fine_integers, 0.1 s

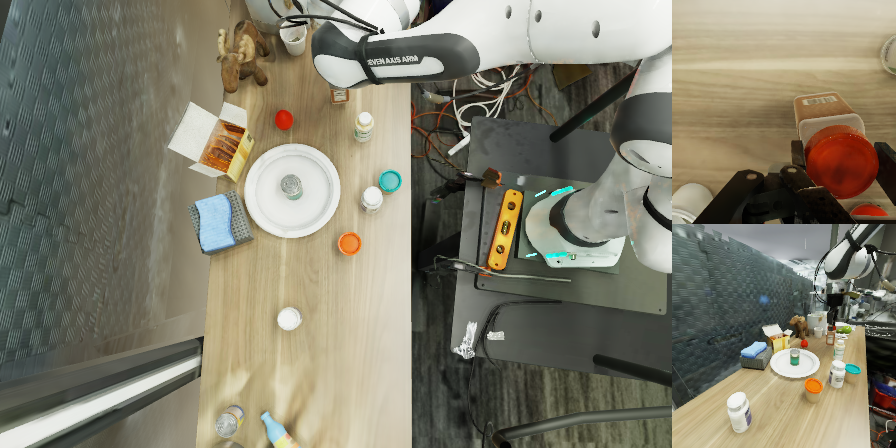R 560 -200 125, -4 -1 -100, -13 99 0, 44. Camera 473 254 932, 4 -17 -99, -98 -18 -1
55972,-20010,12510,2094,-30984,81,4372

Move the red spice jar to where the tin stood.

57239,-20289,11302,2392,-31329,-41,332
